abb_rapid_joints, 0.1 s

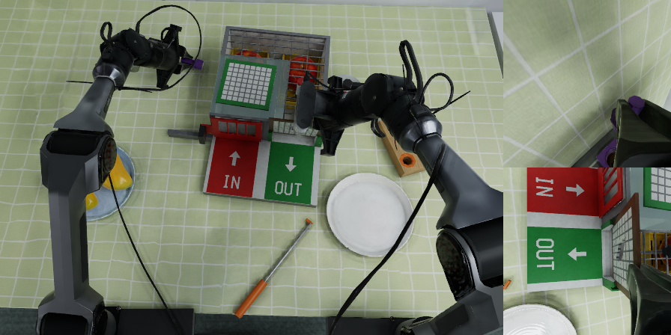R joints 17 100 -78 25 50 -82, 384 -102 148, 27 38 -89, 96 -9 25, 4. L joints -5 142 -122 -32 44 -53, 607 184 37, 48 -38 -79, 76 -26 59, 14. Camera -6 0 850, 38 2 -92, 4 -100 0
T_ROB_R: MoveAbsJ [17.0,99.8,-77.7,25.5,49.6,-82.4], vmax, fine, tool0;
T_ROB_R: g_MoveTo 3.7;
T_ROB_L: MoveAbsJ [-5.5,141.9,-121.8,-32.1,43.8,-53.4], vmax, fine, tool0;
T_ROB_L: g_MoveTo 13.7;

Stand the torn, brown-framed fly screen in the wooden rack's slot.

T_ROB_R: MoveAbsJ [17.8,94.6,-79.4,23.0,54.7,-77.5], vmax, fine, tool0;
T_ROB_R: g_MoveTo 0.0;
T_ROB_L: MoveAbsJ [-6.0,139.3,-118.8,-27.2,36.9,-46.1], vmax, fine, tool0;
T_ROB_L: g_MoveTo 0.0;
